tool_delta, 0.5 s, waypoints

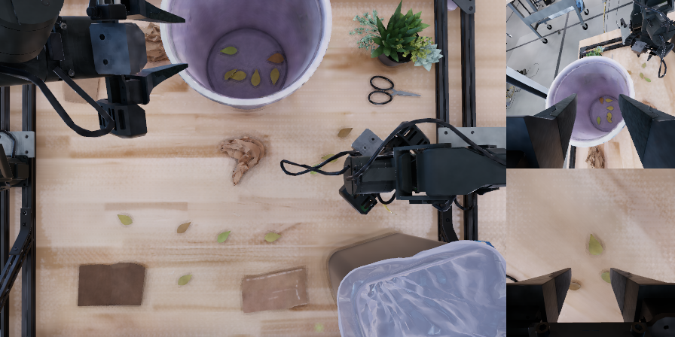R 233 789 19, -11 99 9, -68 -1 -73, 43. L -83 449 147, 74 63 25, 2 34 -94, 43. Camera 856, 1 100 2, 100 -1 0

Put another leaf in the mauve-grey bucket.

R500500500500500500501 L426663565463479524501
